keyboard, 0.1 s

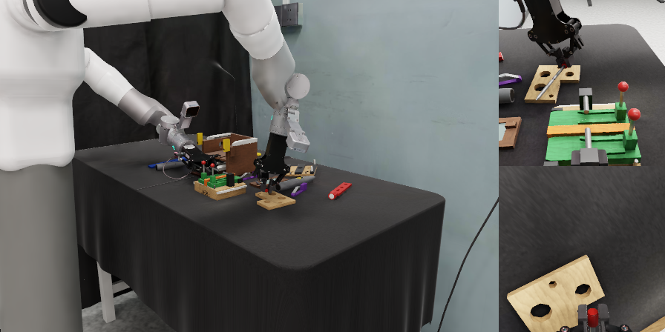R 42 316 974, -24 96 -11, -94 -26 -23, 10. L -108 313 1110, 59 31 -74, -78 0 -63, 16. Camera 360, 0 26 97, 100 1 0

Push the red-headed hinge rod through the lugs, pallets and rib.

R> f1 w2 i1 q5 j1 x10 L> x16
